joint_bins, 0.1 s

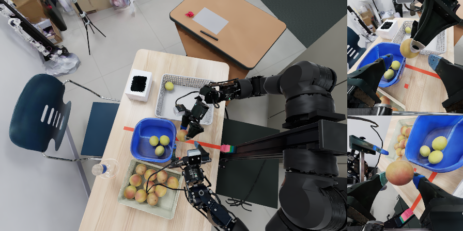R joints 12 24 -23 98 69 0 -58, 293 6 190, 31 78 -54, 38 -62 -69, 52. L joints -17 -51 42 99 -32 -34 3, 282 44 206, 36 -85 -38, -93 -34 -11, 77. Camera 314 132 850, 6 -29 -95, -98 -20 0

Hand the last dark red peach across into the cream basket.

128 128 128 128 128 128 128 50 125 138 132 123 132 131 131 211
